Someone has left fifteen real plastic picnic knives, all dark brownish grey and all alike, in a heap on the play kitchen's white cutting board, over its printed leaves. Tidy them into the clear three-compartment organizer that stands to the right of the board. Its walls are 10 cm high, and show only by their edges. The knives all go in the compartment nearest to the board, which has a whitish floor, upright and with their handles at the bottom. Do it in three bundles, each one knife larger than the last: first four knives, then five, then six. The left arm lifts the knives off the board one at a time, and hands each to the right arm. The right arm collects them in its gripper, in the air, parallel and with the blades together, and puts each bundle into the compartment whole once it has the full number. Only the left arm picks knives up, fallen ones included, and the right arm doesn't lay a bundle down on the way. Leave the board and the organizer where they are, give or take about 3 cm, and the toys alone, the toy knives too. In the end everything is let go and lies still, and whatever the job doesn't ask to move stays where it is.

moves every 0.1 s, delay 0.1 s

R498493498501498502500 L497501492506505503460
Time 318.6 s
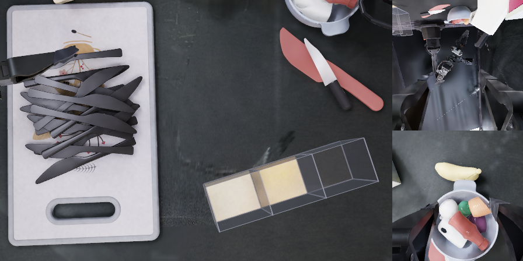C584 R551652326475579556594506534064 L469627291595520525477491597064

R496485496502497504500 L495502483511511506460
R493475493503495507500 L493502477515515508470
R491469490504493509500 L493502475516516508489
R489465488504491510500 L493503476517516507500
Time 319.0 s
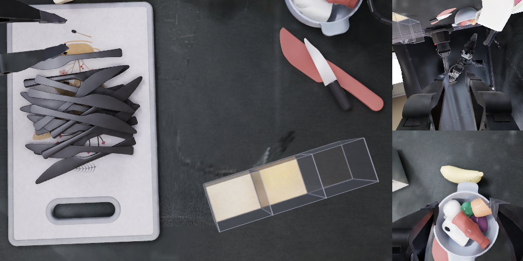C584 R550646325469576557592510537064 L467628285596523516490478597022

R488463487504490511500 L494503476517516507500
R487463485504490510500 L493503477517516507500
R484463482504489510500 L494502477516516507500
R481464480504488509500 L495500477516515505500
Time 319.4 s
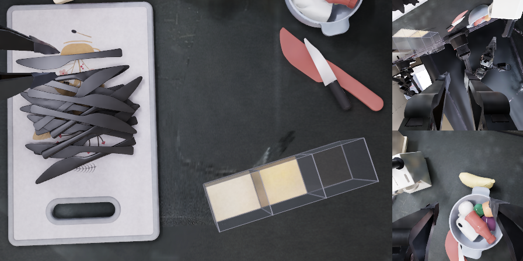C584 R547635321455569556586518547064 L464630277595531503511458590021

R478464479504488509500 L496498478516516505500
R475467475504487508500 L497496478515516504500
R473469473504486506500 L497496479515516504500
R471473471504485504500 L498496479515516504500
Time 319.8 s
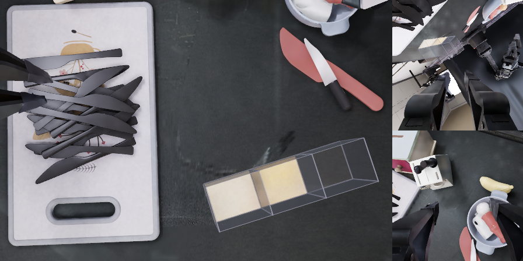C584 R541626314442563552578523559064 L461632270592539492532442575021

R471477470503485503500 L498497479515516504500
R470483468503485501500 L498497479515516504500
R470487467503486500500 L498498480516516505500
R469492466503486499500 L498500481516516505500
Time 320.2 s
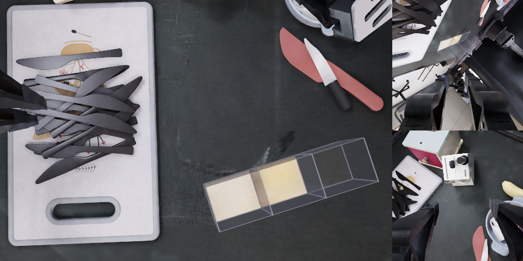C584 R533620304434561544567521572064 L459634263586548482550432554021

R470494466503486498500 L498501481516516505500
R470496466504487498500 L498501482515517505500
R470497466504487497500 L498502482514517505500
R470497465504487497500 L499502483513516506500
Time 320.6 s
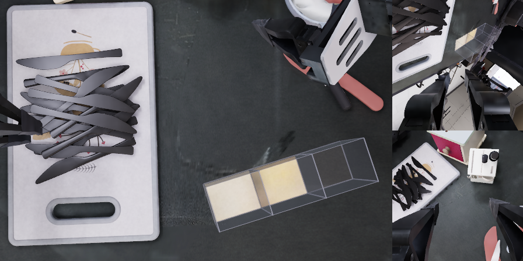C584 R524621293430562536556515582064 L457636257577559476564428528021

R470497466503488498500 L499502482513516506500
R471498466503489498500 L499503482513517506500
R471498465503488499500 L499503483513517506500
R471497465503489499500 L499504484513517507500
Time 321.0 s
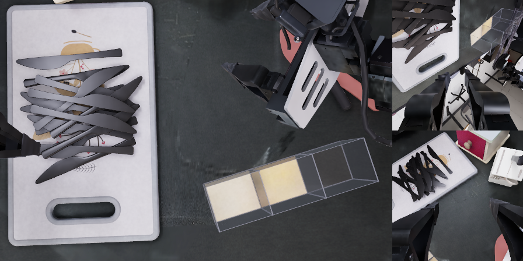C584 R515623283429564529545509589064 L455640252566570472573431501021

R470496465502489500500 L499504484513517507500
R470496464502489500500 L499505485512517507500
R471496465502490500500 L499506485512517506500
R473495466502490501500 L500506486512517507500
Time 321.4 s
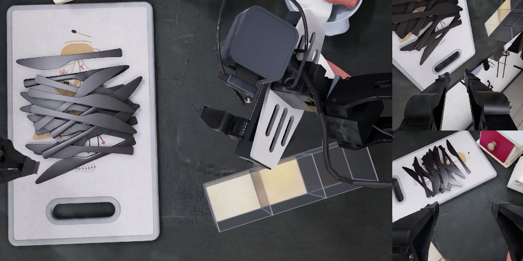C584 R506625272428566523534504594064 L453644247553580472576441474021

R475495467502491501500 L499506486512518507500
R478494472502492502500 L500507487512518507500
R481493475501493502500 L500507487512518507500
R484493479501494502500 L499508488512518508500
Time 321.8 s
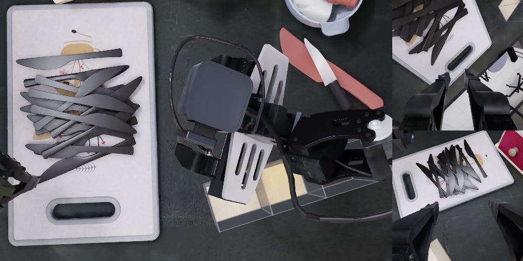C584 R499626263428566519525500597064 L452648244538589476573455449021

R486491481500495502500 L500508488511518508500
R490490486500497502500 L500508489511518509500
R494490490499498503500 L500509490511517509500
R496490493499499503500 L500509490511518509500
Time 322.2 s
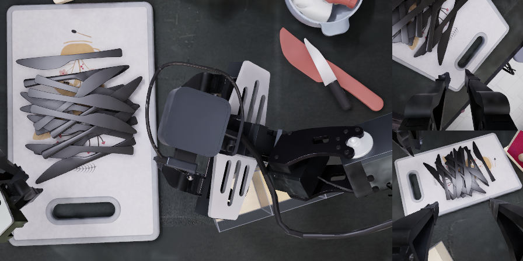C584 R495627259427566517521498598064 L450653241522596484564473428021

R497489495 L500509490510518509500
R498490495 L500508490510518508500
R498490495 L500508491509516508500
R498491495 L501504492506512506500
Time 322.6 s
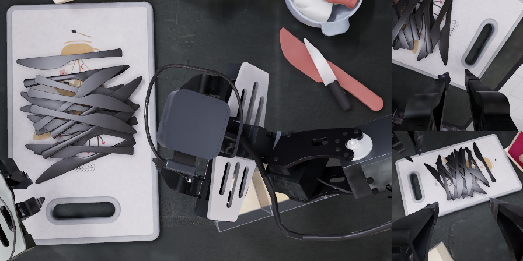C584 R495627259427566517521499598064 L449658239508599494549491413021

R499492497 L502502493503507503500
R499494498 L502502494502505501500
R500496499 L502501493501504500500
R500496500 L501501493501504501500
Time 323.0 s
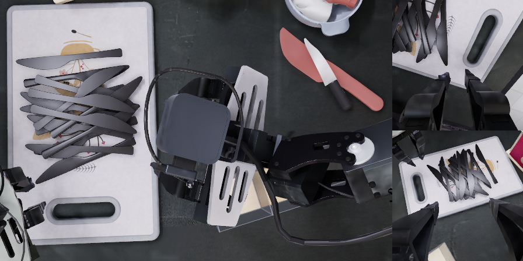C584 R495625258426565516521499598064 L449661237502600499542498409020

R500498500 L502501493500504501500
L502500494500503500500
L503497495
L503496495
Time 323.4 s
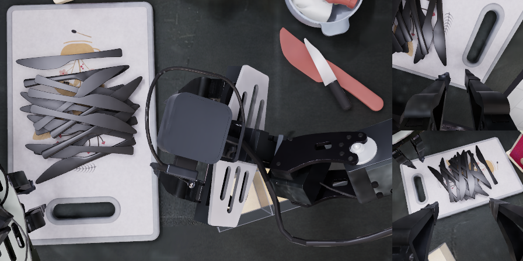C584 R495625258426565516521500598064 L448663236500600501539501408020

L503495496
L504495496
L503495496
L502496497
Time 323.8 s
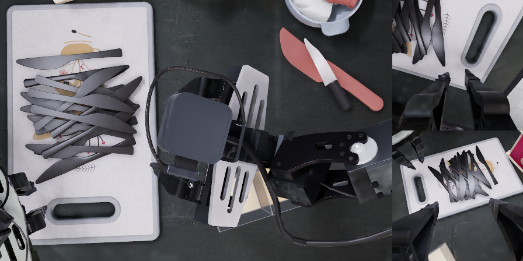C584 R495625258425565516521500598064 L449663236501600500539500408020

L501497498
L501497499
L501498499
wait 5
R503499504493501502462 L501500508500492500500
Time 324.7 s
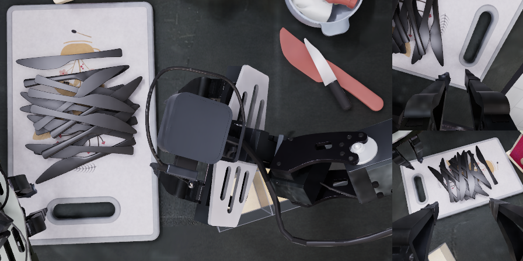C584 R495625258425565516521500598064 L449662235501600500538499408020

R506498507485502505462 L502500516500483500500
R509500512481504506475 L503500530500478500500
R510503517481505505494 L503502542500477501500
R508504513486504503500 L501504537501483501500
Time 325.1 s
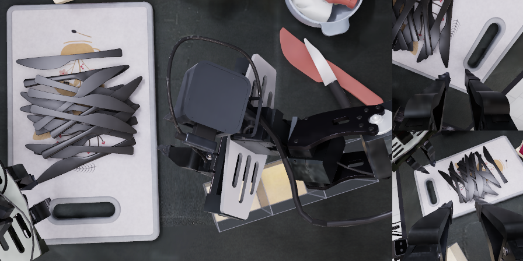C584 R496622258421561506521518596027 L451661240503600499553498415020

R507504511488504503500 L500505537501485502500
R507506510488504503500 L500505539501485502500
R507505511487504504500 L500505546501483502500
R505506510492503502500 L499504533501488501500
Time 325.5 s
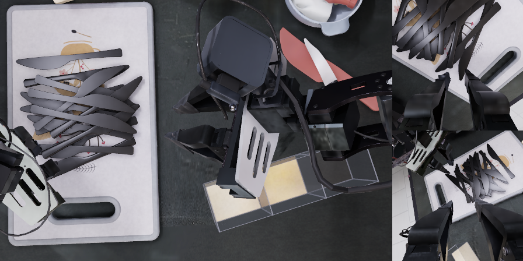C584 R498621261418557500524534591027 L452661252502600500568498426020

R506507510492503502500 L498504533501488501500
R507507510490504502500 L498505536500487502500
R507506513487504503500 L500505545500484502500
R505506511491503502500 L498505533500488502500
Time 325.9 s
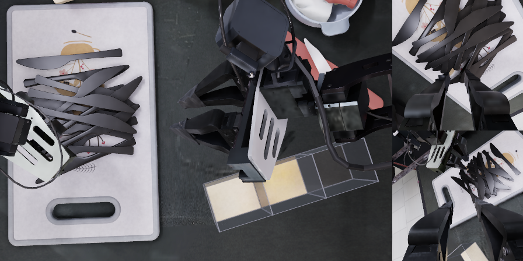C584 R499621263415553495524547585027 L454661264503600500578498437020

R505507511491504502500 L498505531500489502500
R506507510490504503500 L498505535500488502500
R507507512489505504500 L499505543500484502500
R506508511493504502500 L498505531500488501500
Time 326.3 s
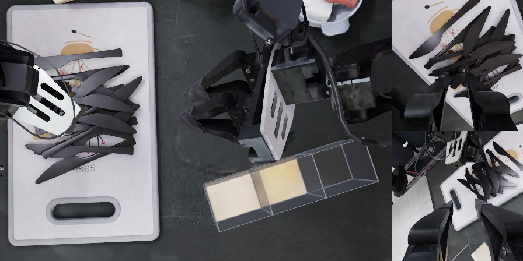C584 R501620265412548492525559577027 L455661276503600500586498449020

R506508510493504502500 L498505531500489502500
R506508510491504503500 L500505535501488502500
R507508513489505504500 L501506543500484502500
R505508511492505503500 L501505531500488501500
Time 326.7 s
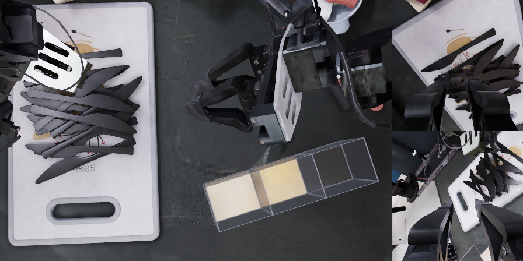C584 R502619267410542490525569569027 L455662287502600500593498462020

R506508512490506504500 L501510528500486501500
R508508514485508506500 L503515528500482501500
R509507518482510508500 L502518523500477501500
R509508520481510508500 L500519514500475501500
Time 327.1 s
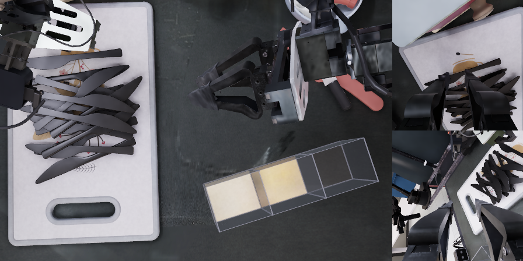C584 R504619270406534490523580556027 L456664297502600501598499480020

R509508520481510508500 L499513505500484501500
R510509521482510508500 L498508503500493501500
R510509521483510508500 L498504503
R510509521483510509500 L497504502
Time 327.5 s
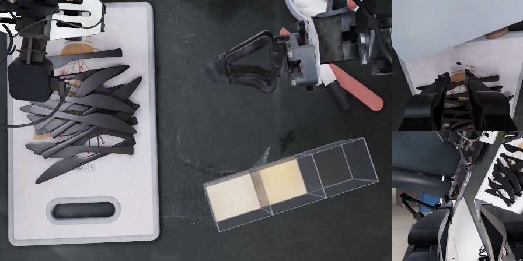C584 R507618275402520494517593533027 L457667299502600501600498496020

R509512521485510508500 L497504502
R508514520487510506500 L497504502
R507515518490509504500 L498503502
R507515515492507503500 L498502501
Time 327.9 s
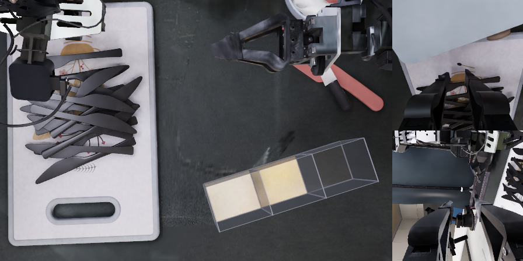C584 R509618281400507501507599514027 L456668299501600501600499497020

R506515514493506502500 L498501501
R506515513494506502500 L499501500
R506515514494506502500
R506515514495506501500
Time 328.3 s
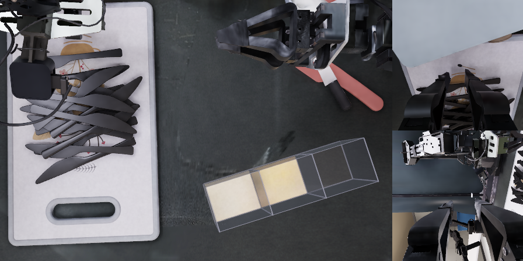C584 R510618284400500506500600504027 L456668299501600501600499498020

R505515510497505499500
R504515508499503498500
R503515505500502497500
R503514504501501497500
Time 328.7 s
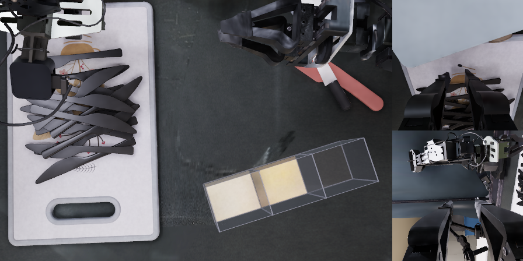C584 R511618286401497510497600500027 L456668299501600501600499498020

R503515505501502496500
R503514505501502496500
R502511504501501497500
R501508502
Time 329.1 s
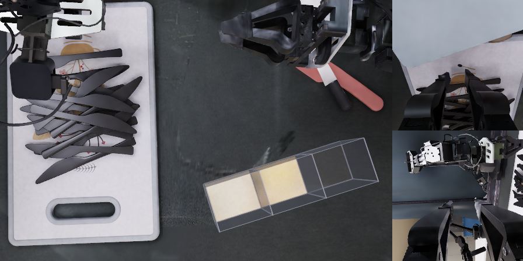C584 R511620286401499511499600500027 L456668299501600501600499498020

R501503502
hold
hold
hold
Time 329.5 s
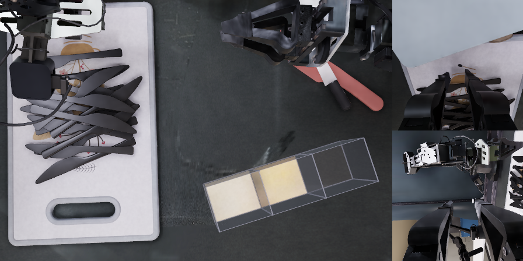C584 R511622287401500511500600500027 L456668299501600501600499498020

hold
L500501500
L500502500
L499503500
L499503500
L500503500
L500503500
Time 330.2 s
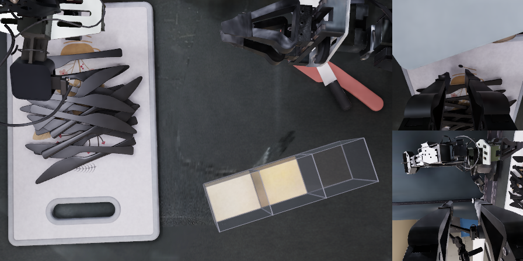C584 R511622287401500511500600501027 L456669299501600501600499498020

L500503501
L500503500
L500503500
L500503501
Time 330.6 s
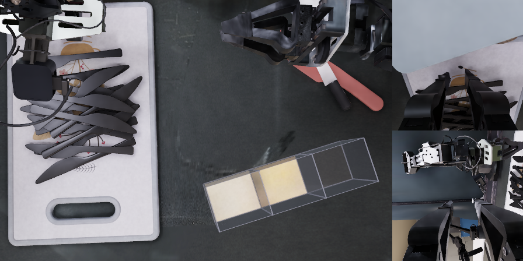C584 R511622287401500511500600501027 L456670299501600501600499498020

L500504500
L500503500
L500503500
L499503500
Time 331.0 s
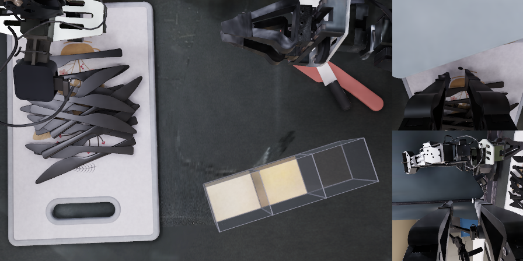C584 R511622287401500511500600501027 L456671299501600501600499498020

L499503500
L500503500
L500503501
L500503501
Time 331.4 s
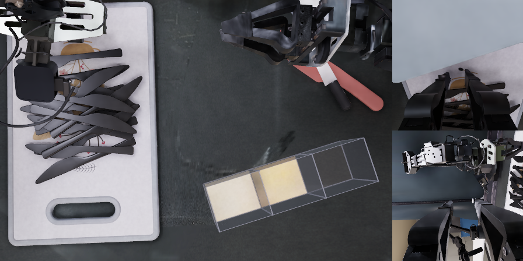C584 R511622287401500511500600501027 L456672299501600501600499498020

L500504500
L500503500
L499503500
L499503500
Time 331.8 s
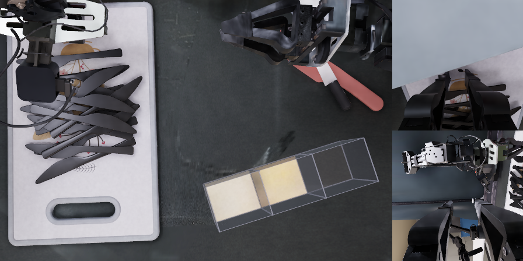C584 R511622287401500511500600501027 L456673299501600501600499498020

L500503501
L500503500
L500503500
L500500500
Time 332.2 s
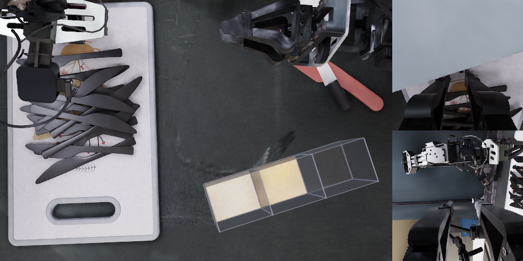C584 R511622287401500511500600501027 L456674299501600501600499498020

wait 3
L500499500
L500497500
L500496500500491500500
L501495501500483499500
L502494501500479499500
L503492501500478499500
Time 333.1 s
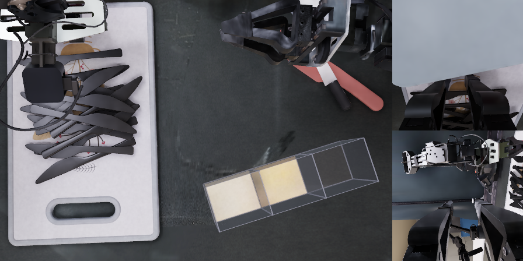C584 R511622287401500511500600501027 L455674299500600501599500511020

L505491502501477498500
L507490503501477497500
L509489503501478497500
L509488504501478497500
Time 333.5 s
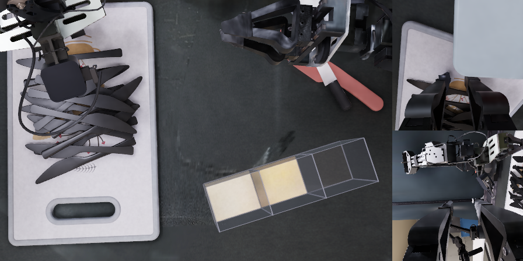C584 R511622287401500511500600501027 L454673298498600500592501539020

L508489504501477497500
L508489504501477497500
L509489503501477497500
L509489503501477497500
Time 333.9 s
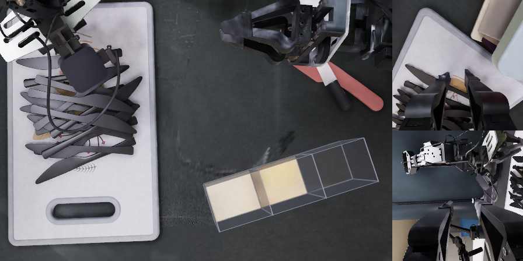C584 R511622287401500511500600501027 L454672298498600500577501564020

L509489503501477497500
L509489504501477497500
L509489504502477497500
L510489504502477497500
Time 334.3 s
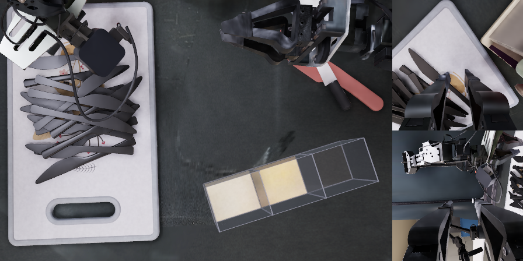C584 R511622287401500511500600501027 L454670298497600500555501584020

L510488504502477497500
L510489503501477497500
L511488503501478497500
L511489503501478497500
